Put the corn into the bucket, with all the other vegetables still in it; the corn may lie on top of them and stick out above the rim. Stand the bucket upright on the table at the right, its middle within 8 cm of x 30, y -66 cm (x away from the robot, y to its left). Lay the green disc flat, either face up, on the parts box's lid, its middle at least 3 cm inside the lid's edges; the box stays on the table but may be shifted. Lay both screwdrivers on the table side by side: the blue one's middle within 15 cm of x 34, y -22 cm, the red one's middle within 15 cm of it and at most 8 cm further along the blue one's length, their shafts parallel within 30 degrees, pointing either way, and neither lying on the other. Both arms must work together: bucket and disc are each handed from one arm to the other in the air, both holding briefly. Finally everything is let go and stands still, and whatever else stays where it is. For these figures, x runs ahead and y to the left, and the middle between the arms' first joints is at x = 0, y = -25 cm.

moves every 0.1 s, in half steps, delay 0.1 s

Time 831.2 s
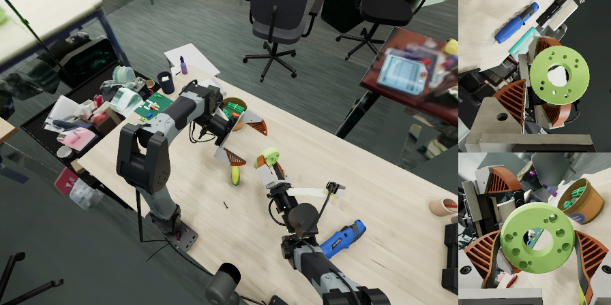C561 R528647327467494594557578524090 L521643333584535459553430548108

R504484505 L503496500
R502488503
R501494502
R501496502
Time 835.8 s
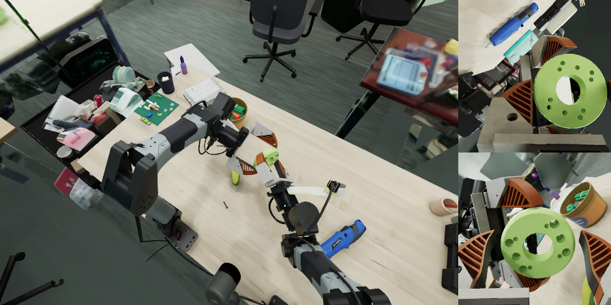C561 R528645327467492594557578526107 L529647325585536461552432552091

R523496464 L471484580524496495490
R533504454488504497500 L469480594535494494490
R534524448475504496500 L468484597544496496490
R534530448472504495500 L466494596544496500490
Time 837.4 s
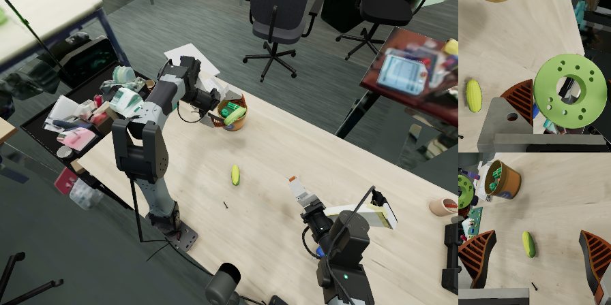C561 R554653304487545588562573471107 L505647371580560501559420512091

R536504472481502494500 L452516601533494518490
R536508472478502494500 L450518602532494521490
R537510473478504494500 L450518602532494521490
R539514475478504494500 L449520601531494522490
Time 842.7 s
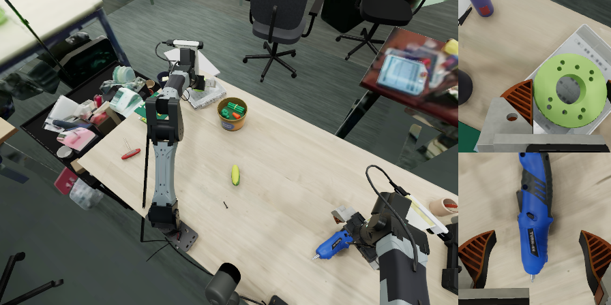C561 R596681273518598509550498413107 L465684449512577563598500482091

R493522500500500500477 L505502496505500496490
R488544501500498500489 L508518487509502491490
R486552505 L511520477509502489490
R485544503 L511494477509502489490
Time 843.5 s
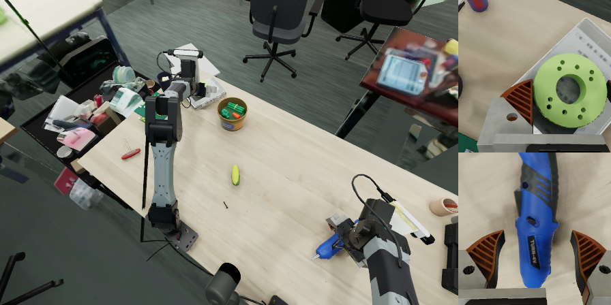C561 R593692272518598509551498414085 L465691448514572568598498482091

R499528506 L502496489
R498518504 L503496488
R498516504 L503498488
R499518506 L502500489
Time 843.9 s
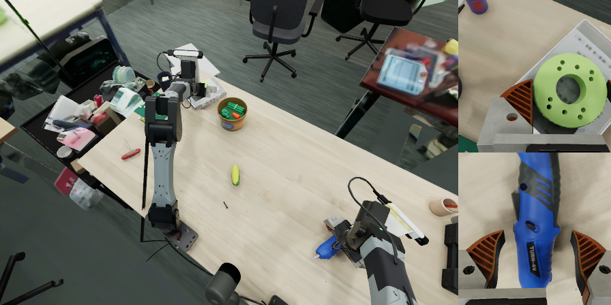C561 R593696272518598508551498414085 L466691448514571569598498481091

R499520506 L502502489
R498522504 L502504489
R499516506 L503504488
R499510506 L502504486
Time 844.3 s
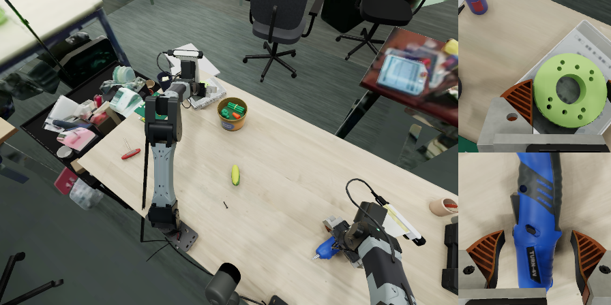C561 R593699272518598508551498414085 L466690449515570569598498481091

R499504506 L502504486
R499504506 L502504486
R499504506 L502504486
R498504504 L501504487
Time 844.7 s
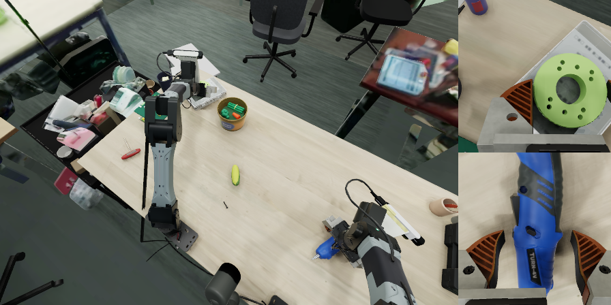C561 R593699272518598508551498414085 L466690448515570570598498482091

L500502490
L500502493
L499502496
hold
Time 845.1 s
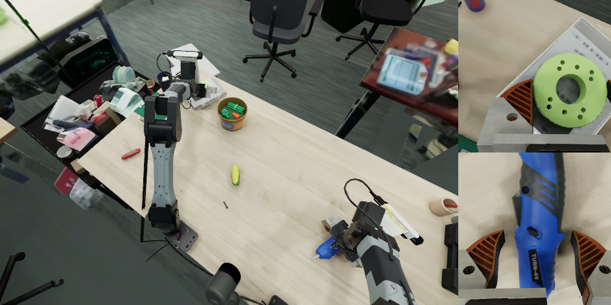C561 R593699273518598508551498414085 L466691447516571569598496481091

hold
hold
hold
R500500500501500502460 L500502500500500500518
R500498500501500502460 L500502500500500500518
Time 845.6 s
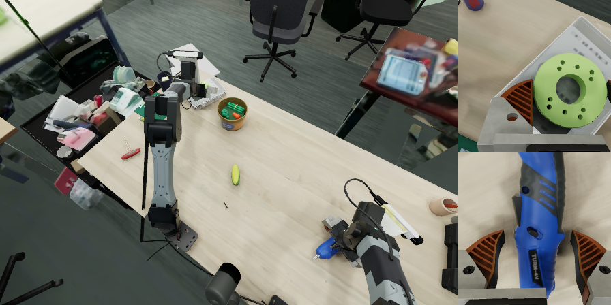C561 R593700273518598508551498414075 L466691447516571569598496481091

R500500500500500500460 L500500500500500500516
R498500501501500502460 L499494506
R500500500501500502460 L498476504
R500498500501500502460 L498458504
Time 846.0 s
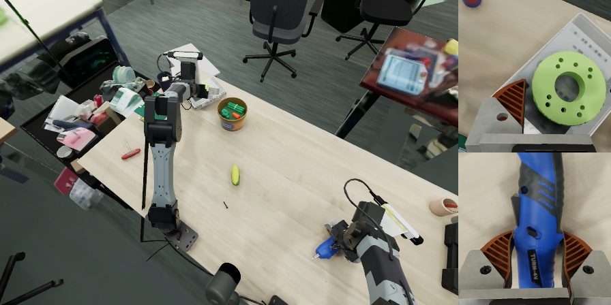C561 R593700273518598508551498414056 L467691446517572568598495480107

R498496501 L500428500498498501500
R500492503 L504400502498496501500
R500490503 L503384510504496502500
R500478503 L507368507510496503500
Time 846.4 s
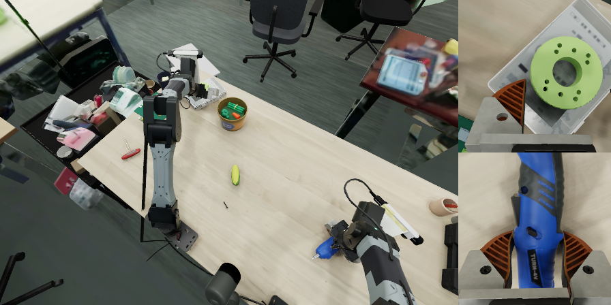C561 R593700273518598508551498414056 L466689441516579559598494481108

R500464503 L517366493510496503500
R501462509 L519382492511496502500
R500448524508498497490 L522386486512496503500
R497436537511498495490 L519396472508494504500
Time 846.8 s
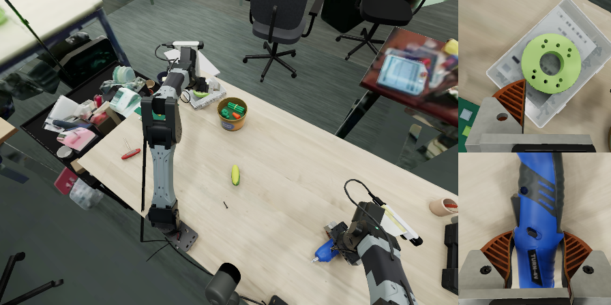C561 R591699270515599504551495414056 L469679436516582555598493482108

R493430552514498492490 L521406458504494505500
R496428562517500490490 L525410450504494505500
R494430563517500490490 L525426442501492504500
R493436559516502491490 L524446434498492504500
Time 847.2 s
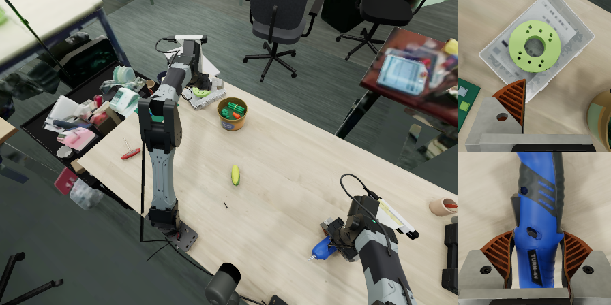C561 R587695273513599503553495415056 L473669427514585551598493483108

R490440559516502491490 L523464432496492505500
R489444557513504491490 L521472430495492506500
R488450555511504492490 L521474430495492506500
R490454554511504492490 L521472430495492506500
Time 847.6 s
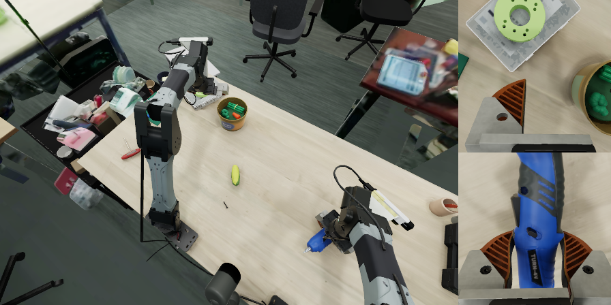C561 R583691278514599505554497416056 L478666414512588545599494485108

R491458553509504491490 L521474430494492505500
R490460551509502491490 L523476432495492504500
R490460554510502490490 L523482432495490504500
R489460553510502490490 L524486431494490505500
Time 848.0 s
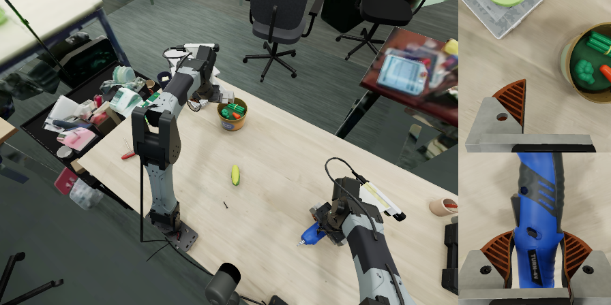C561 R578689284513599505555497416056 L483665400510592538599494487108

R487460554509504491490 L524490431495490506500
R488462555509504491490 L523492432496492505500
R488464555510504490490 L520494432496492505500
R487464554510502490490 L520494432494490505500
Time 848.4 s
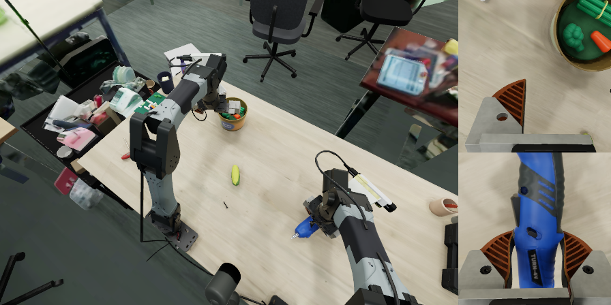C561 R573688289514599505556497417056 L488666386508595530599495489108

R486464552509502491490 L521496433494490505500
R485464555510502493490 L522500435494490505500
R485466555511504492490 L522504435494492505500
R484466553511504492490 L522506435495492504500
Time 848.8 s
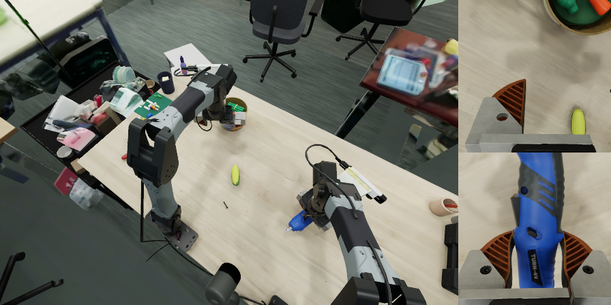C561 R569688294514599505556496417056 L493667372505597522600496492108

R484468553510502493490 L522508435495490504500
R483470554510502493490 L523510432494490505500
R483472554511502492490 L524512434494490505500
R481472553511502492490 L525516435494490505500
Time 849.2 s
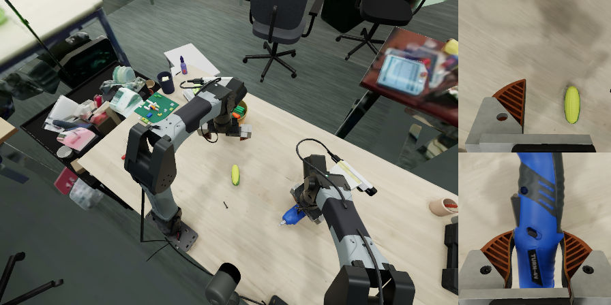C561 R564688299514599505557496418056 L497670359503599515600498493108

R484474553510502493490 L523520436492490503500
R485476555510502493490 L523522436492490503500
R486482552510502493490 L523526436491492501500
R485486548511502492490 L526528440493492500500
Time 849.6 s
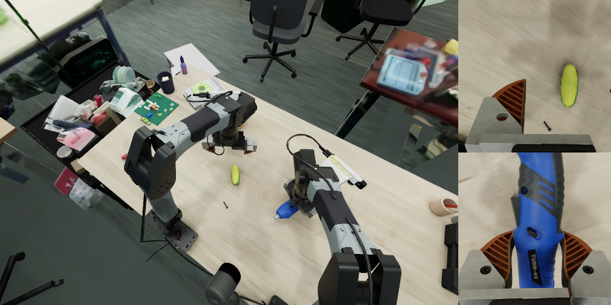C561 R559689304514599505557496418056 L501675346500600508600501496108

R492482540511502492490 L521518460496492498500
R499480540511502492490 L520518473498492497500
R505478538511502492490 L519518482499494496500
R505478538514502492490 L517520483499496498500
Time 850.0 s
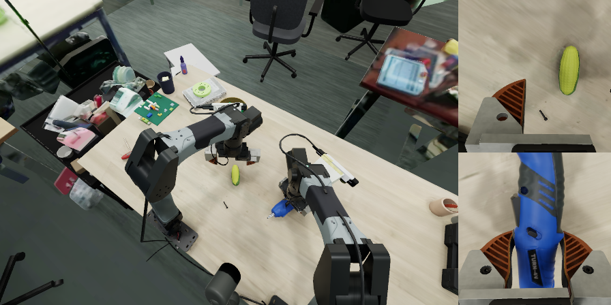C561 R557692306514599504557495418056 L503680338498600502600502498108

R506478535514502492490 L517516486499496498500
R506476533513500493490 L516514491
R506478525510500493490 L514516495500498497500
R506480525510500493490 L510516497
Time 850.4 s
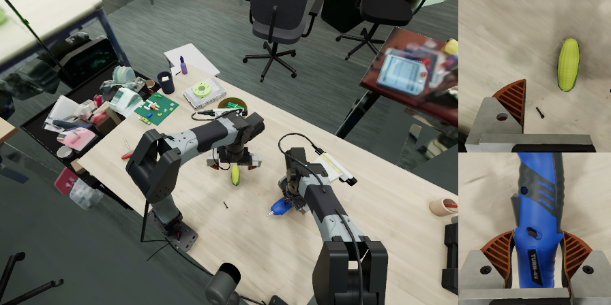C561 R556692307515599505557496418056 L504683334498600500600502500108

R507480527510500493490 L510516500500500500500
R508480524510500493490 L510518500
R508480524510500493490 L510518503500500500500
R506478523510500493490 L507516503
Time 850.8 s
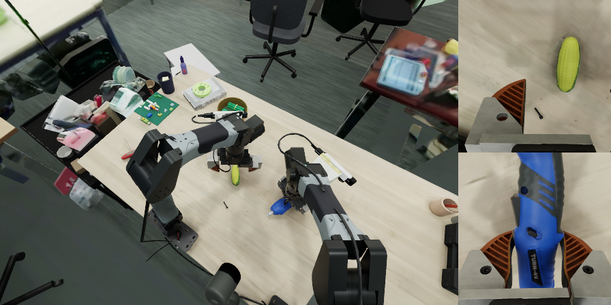C561 R556693308515599506557496418056 L505685333499600499600501501108

R507478520507500493490 L508512504
R507480520507500493490 L507512507
R507478520507500493490 L507510507
R507478520508502494490 L507510507
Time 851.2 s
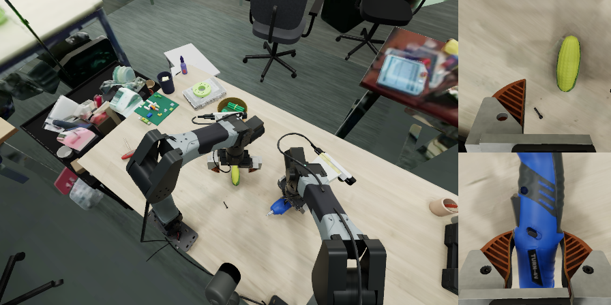C561 R556693308515599506557496418056 L505685333499600498600501501108

R507480517506502495490 L504508505
R504486509 L504504505
R502492503 L504500505
L502500503
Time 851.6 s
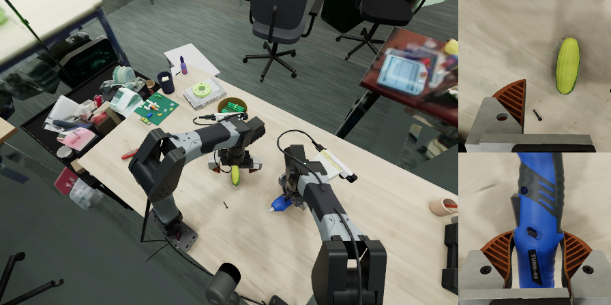C561 R557691311518598509557497418056 L505687333499600498600501501108

L501498504
L501498504
L501498504
L501498504
L501498504
L501498504
hold
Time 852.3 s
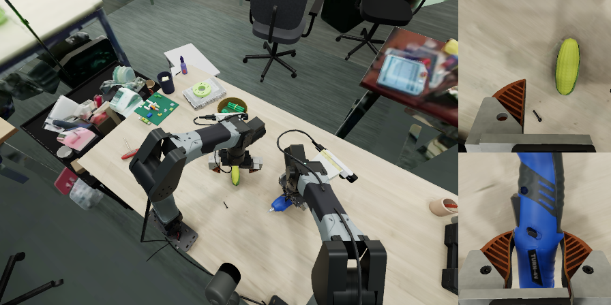C561 R557691311518598509557497418056 L505687333498600498600502500108

hold
hold
R498506501 L504510502502498499460
R498516501 L507524500502496499460
R498526501 L502540496498494501479
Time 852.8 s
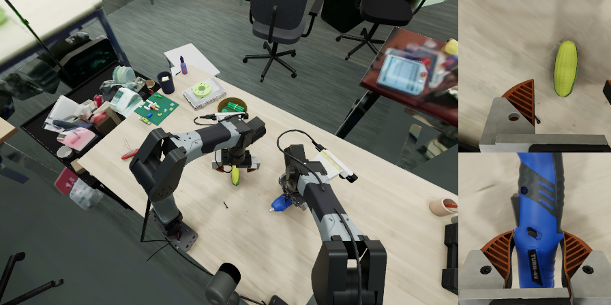C561 R557691311518598509557497418056 L507687335500600500600500501078

R499536498 L492550486495494504500
R501544487 L484552482493496507500
R499550478491500501490 L486544481495496506500
R501550477490500500490 L488538484494498505500
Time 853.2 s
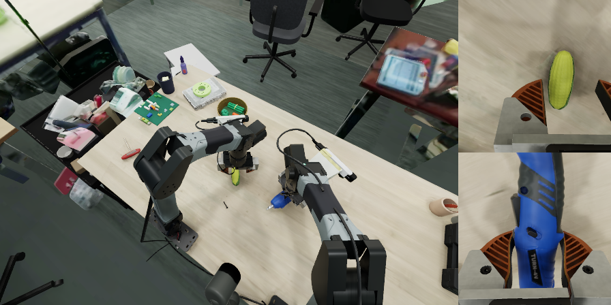C561 R557692314518597513557501418056 L508693336501600501600499503067

R499544478490500500490 L486528483494498505500
R500542480490500500490 L486526483494498505500
R502542479490500500490 L486526483495498504500
R500544480491500501490 L486530483495498504500
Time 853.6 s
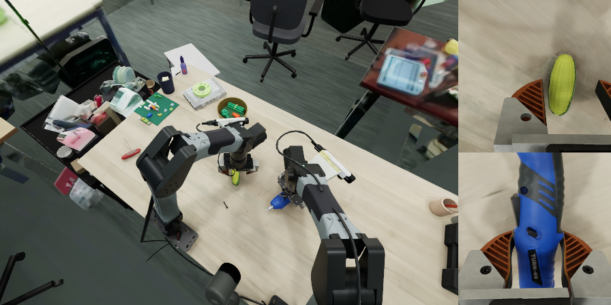C561 R557693314518597514557501418056 L509696336501600501600499504067

R501544477490500500490 L483532483494500505500
R501544477488500501490 L483528483495500506500
R501540477488500501490 L484522482495500506500
R501538477490500500490 L486516483495500504500
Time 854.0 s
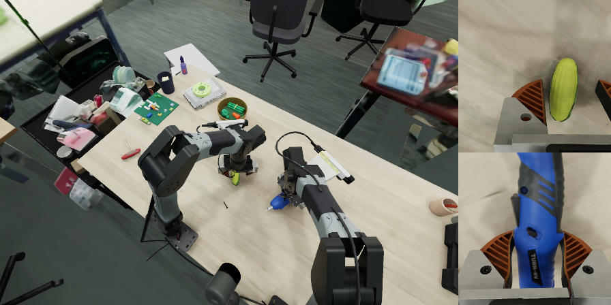C561 R557695313518597513557501418056 L508698335501600501600499504067

R500534480491500501490 L487514485495500504500
R502534479491500501490 L484514484495500504500
R500532480491500501490 L484514484495500504500
R500528480491500501490 L489510488
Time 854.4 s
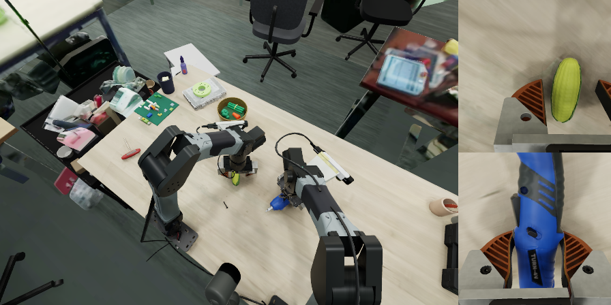C561 R557696313518598512557500418056 L508700335500600500600500504067

R501518487 L496502495
R499508496
hold
hold
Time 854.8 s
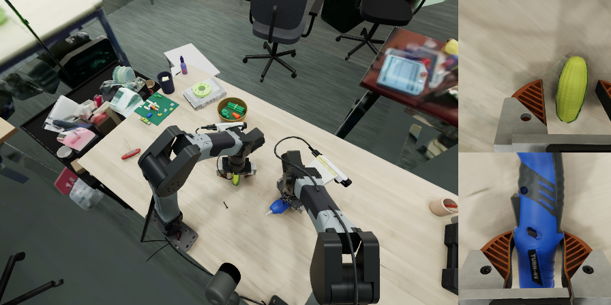C561 R557699311518598509557497418056 L507700334499600499600501504067

hold
hold
R500500500500500500525 L500500497498500501460
R500500500500500500525 L500500497500500500460
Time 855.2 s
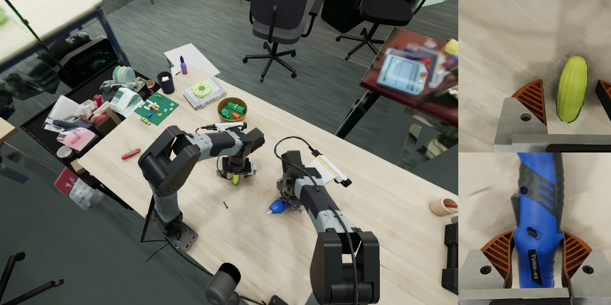C561 R557699311518598509557498418057 L507700334499600499600501504057

R501500502500500500521 L500500500500500500460
L499500498498500501466
R500484500 L499500498500500500467
R500468500 L500500500500500500468
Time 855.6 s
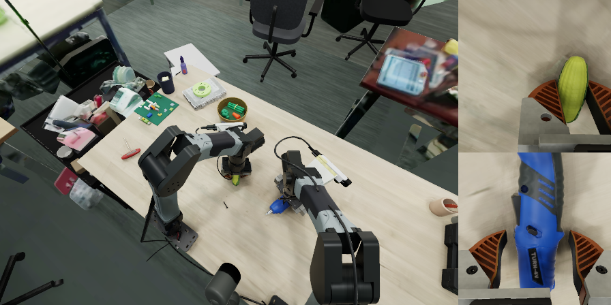C561 R557699311518598509557498418080 L507700334499600499600501504033

R500438503502498499500 L500484500
R501410514509496499500 L500470500
R502410520512496499500 L504466502
R504392522519488499500 L515436531507490490490
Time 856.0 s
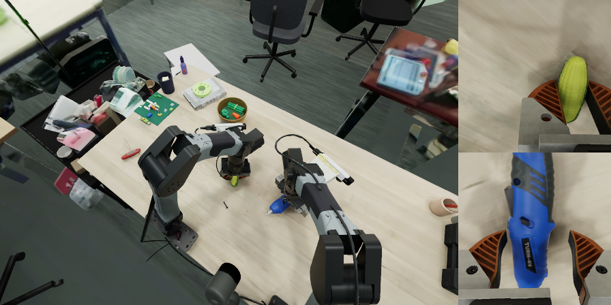C561 R557694309518598505557494418080 L505700332496600497600504504033

R504380522522480496500 L522406558512480482490
R504368519524474495500 L524396579515474479490
R504360522525470494500 L519400588516472478490
R506366518524470495500 L516416580514476482490
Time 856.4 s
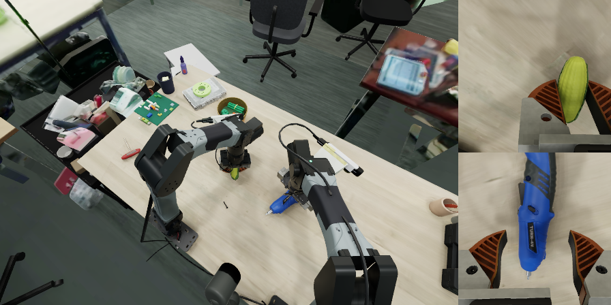C561 R557679310518598513564499423080 L505690338499600498599501513033

R506376515521472495500 L511426573511478485490
R504400512516478496500 L512442561509482486490
R504402509516478496500 L510450559509482489490
R505398506518478497500 L506454560506482491490
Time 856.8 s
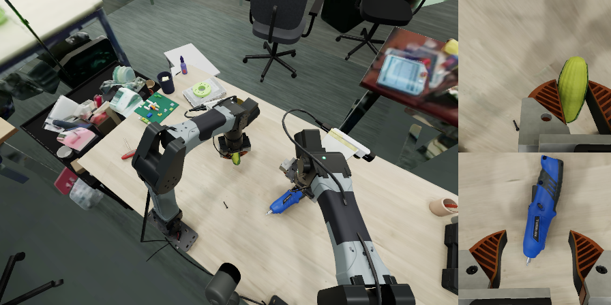C561 R557664313517596522573502432080 L506681348506600503597494524033

R505404506518480497500 L506460557506484491490
R505408506519482499500 L505458565507482490490
R504420502514484499500 L506454570506480488490
R502440499511490502500 L504450581506476488490
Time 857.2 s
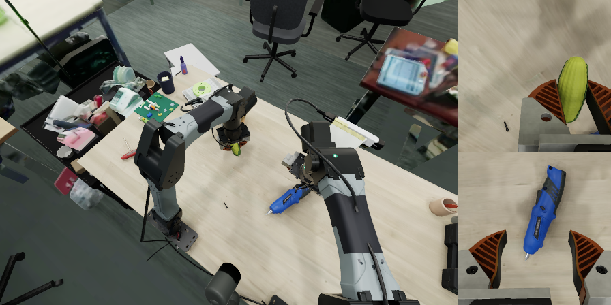C561 R557654314517594529579504439080 L506675355509600505594490532033

R502456499511494502500 L505448585508476487490
R500468497507496503500 L505450585508476487490
R499470496507498503500 L505452585508476487490
R500470497508498504500 L503456586506476488490
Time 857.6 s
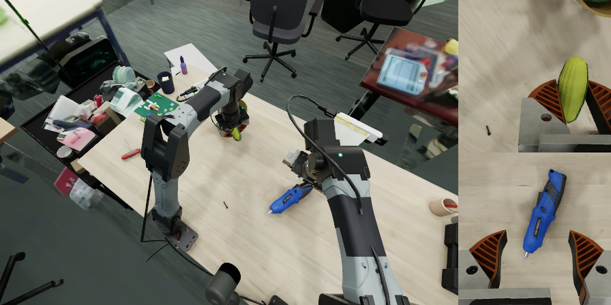C561 R558651314517594530581504442080 L506669368513599509589485543033

R500470497508498504500 L500458586507476490490
R500472497507498503500 L500462589509474489490
R499478498506500501500 L500464589508474487490
R499490498 L498470590506474488490
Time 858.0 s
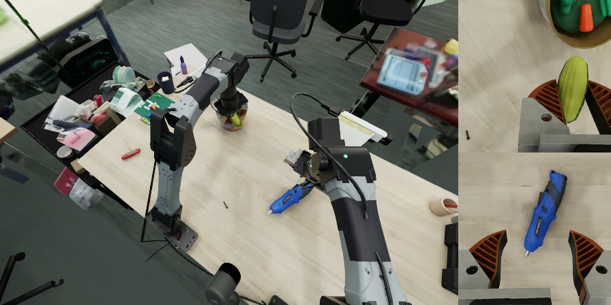C561 R558648314516593533582507443080 L506663380516598512582480553033

L498478593506474488490
R499504498 L498492590508476487490
R500504500 L498500583507478490490
R500504500 L496502560504482492490
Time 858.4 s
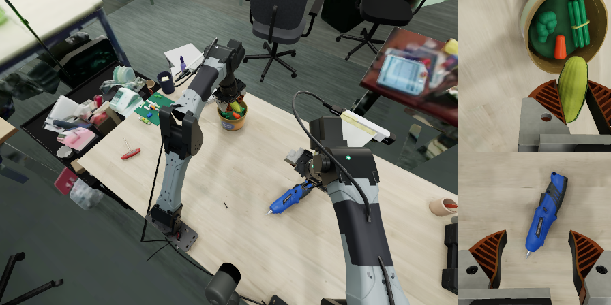C561 R558646314515593534582507443080 L506662394519597517574475562033

R500504500 L498510546506484491490
R500504500 L498516536506486491490
R500504500 L494520526503486493490
R500504500 L490508517502488496490
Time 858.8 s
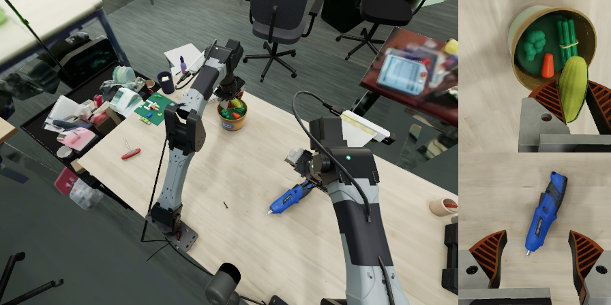C561 R558647314515593534582507443080 L506666401521596520569471567033

R500504500 L493500517504488495490
L492498513506490495490
R500504500 L493500510505492496490
L489492505505492496490
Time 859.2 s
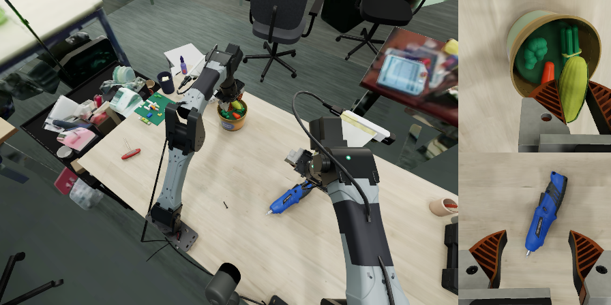C561 R558647314515593534582507443080 L506672403521596520565472570033

L490480510508492494490
L491474509509494496490
L490466507509494496490
L491460509511496495490
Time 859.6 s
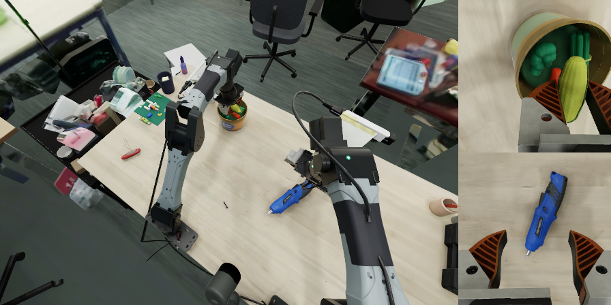C561 R558647314515593534582507443080 L506676403520596519564473572033

L491456509511496495490
L493456507509498496490
L493458507509498496490
L493464507508498497490
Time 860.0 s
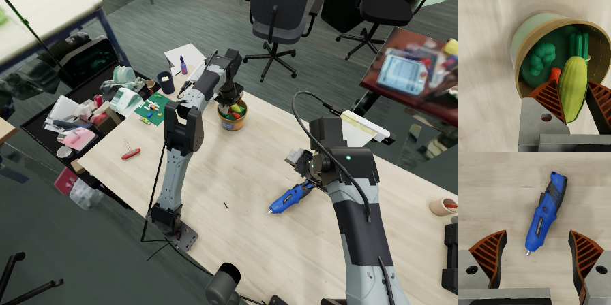C561 R558647314515593534582507443080 L506675403521596520563471572033

L496472505506498498490
L501486504
L502494503
L502496503
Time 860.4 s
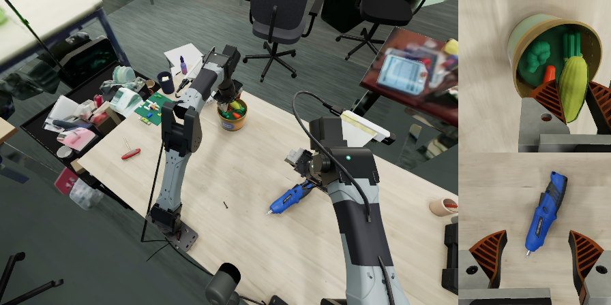C561 R558647314515593534582507443080 L505671404522595523562468572033

hold
hold
L500504500
L500506500
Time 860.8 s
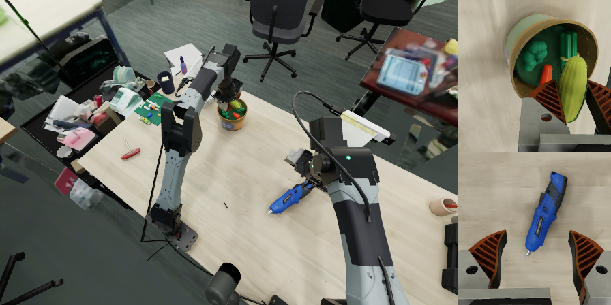C561 R558647314515593534582507443080 L505670404522595524561468572033

L500506500
L500506500
L500506500
L500506500
L498512504502500499490
L495520506
L494532502
L490534497499500498490
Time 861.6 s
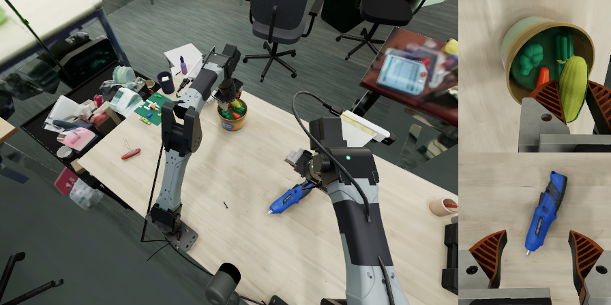C561 R558647314515593533582507443080 L506671406523594525561466571033

L489526498
L488518494
L489508495
L494500495
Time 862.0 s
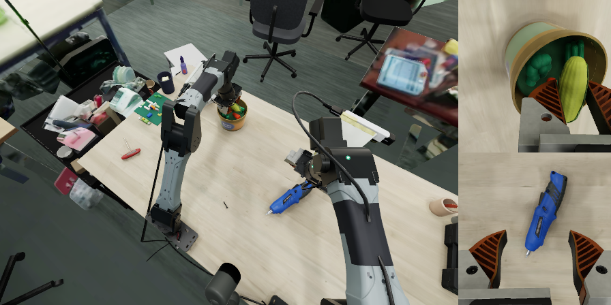C561 R558647314515593533582507443080 L505677406522594525561466572033

L495504494
L495508494
L494508492
L494504492
